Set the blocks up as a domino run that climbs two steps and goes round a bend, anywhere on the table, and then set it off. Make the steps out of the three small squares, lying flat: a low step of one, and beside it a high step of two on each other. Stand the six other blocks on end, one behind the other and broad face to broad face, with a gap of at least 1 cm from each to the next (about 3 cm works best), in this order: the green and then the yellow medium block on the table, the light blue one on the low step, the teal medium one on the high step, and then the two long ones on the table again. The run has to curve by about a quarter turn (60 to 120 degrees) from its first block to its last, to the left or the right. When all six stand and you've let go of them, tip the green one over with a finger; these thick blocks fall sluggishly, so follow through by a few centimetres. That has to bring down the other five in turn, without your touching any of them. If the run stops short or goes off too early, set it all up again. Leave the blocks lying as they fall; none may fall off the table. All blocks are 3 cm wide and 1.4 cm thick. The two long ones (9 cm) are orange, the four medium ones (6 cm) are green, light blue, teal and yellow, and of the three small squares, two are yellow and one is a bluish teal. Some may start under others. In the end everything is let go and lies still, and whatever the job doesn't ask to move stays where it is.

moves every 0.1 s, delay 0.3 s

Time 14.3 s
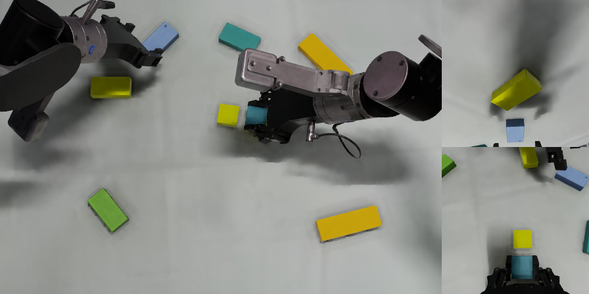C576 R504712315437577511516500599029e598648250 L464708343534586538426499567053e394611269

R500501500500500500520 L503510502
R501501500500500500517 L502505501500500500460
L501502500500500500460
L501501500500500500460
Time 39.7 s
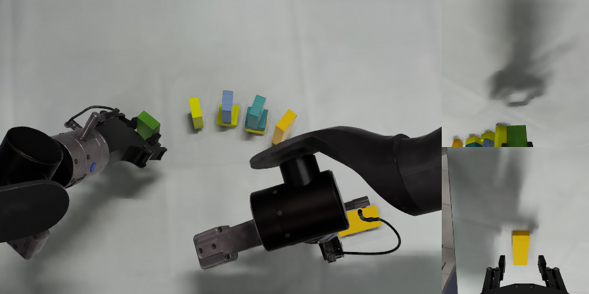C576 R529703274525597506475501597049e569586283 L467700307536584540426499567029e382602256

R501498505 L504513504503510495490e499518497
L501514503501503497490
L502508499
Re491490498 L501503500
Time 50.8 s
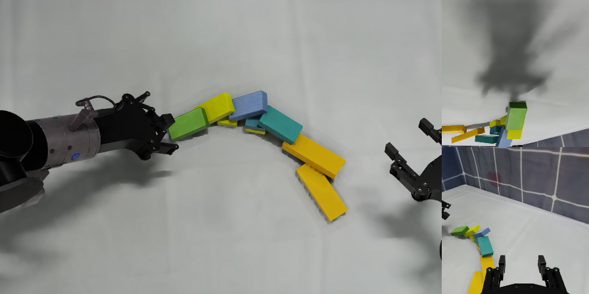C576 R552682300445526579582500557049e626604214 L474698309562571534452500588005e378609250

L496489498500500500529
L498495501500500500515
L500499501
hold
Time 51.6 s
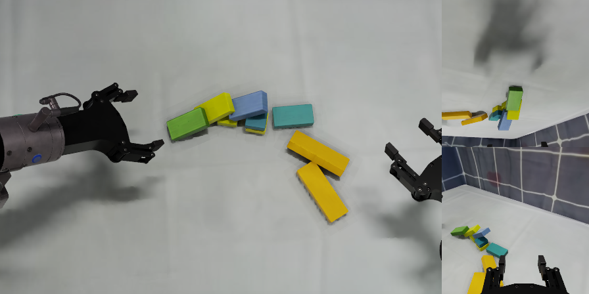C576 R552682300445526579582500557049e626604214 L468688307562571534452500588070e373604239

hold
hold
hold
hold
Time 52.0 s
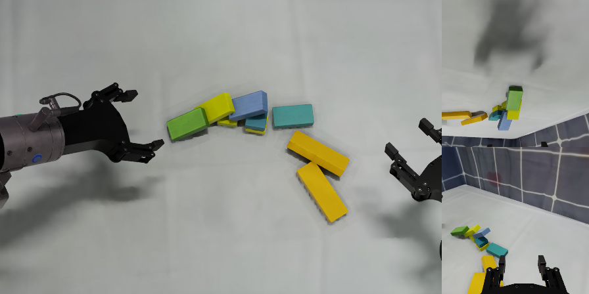C576 R552682300445526579582500557049e626604214 L468688307562571534452500588070e373604239

hold
hold
hold
hold
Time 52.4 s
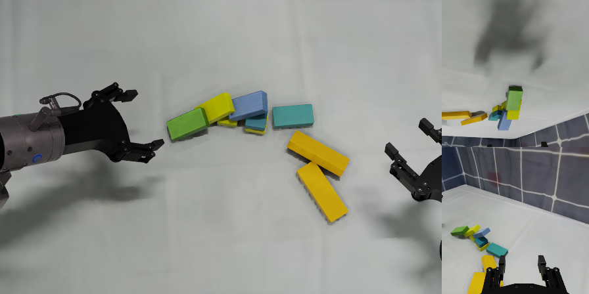C576 R552682300445526579582500557049e626604214 L468688307562571534452500588070e373604239

done
